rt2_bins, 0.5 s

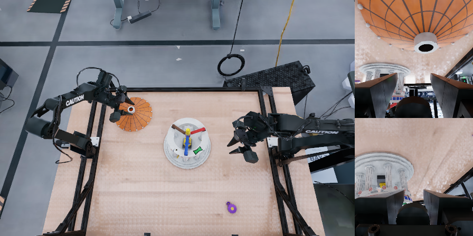R -17 -203 160, -24 64 -73, -97 -15 18, 30. L 202 256 101, -5 -71 -70, 100 -9 2, 52. Camera -265 1 1040, 41 3 -91, 1 -100 -2

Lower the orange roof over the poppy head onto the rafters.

0 122 119 125 123 120 122 157 134 140 124 134 128 133 87
